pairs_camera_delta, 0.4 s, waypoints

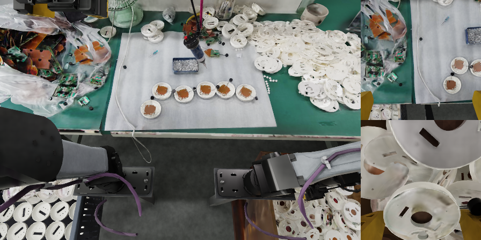R 448 238 718, -1 45 89, 15 88 -44, 66. L -212 -218 385, 3 -3 100, 100 3 -3, 93. Camera 768, 0 -45 -89

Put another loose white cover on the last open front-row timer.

R: position x=-3 y=-15 z=-30 rotation rx=-0.5 ry=-0.3 rz=+0.1 grip=+10 | L: position x=-26 y=+4 z=-2 rotation rx=+0.0 ry=-2.5 rz=-4.9
